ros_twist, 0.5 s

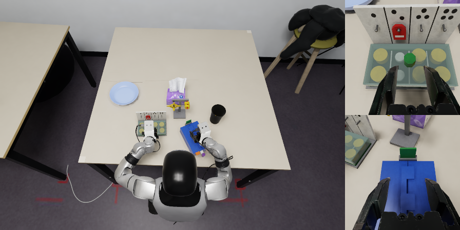R 330 -90 103, 75 36 -56, 42 -91 -2, 51. L 347 155 76, 81 5 -58, 6 -100 -1, 36. Camera -117 40 1077, 48 0 -87, 2 -100 1

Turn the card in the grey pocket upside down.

right_twist: {linear: {x: 0.027, y: 0.014, z: 0.000}, angular: {x: -0.03, y: 0.05, z: 0.00}}
right_gripper: {position: 0.052}
left_twist: {linear: {x: 0.000, y: 0.000, z: 0.000}, angular: {x: 0.00, y: 0.00, z: 0.00}}
left_gripper: {position: 0.036}
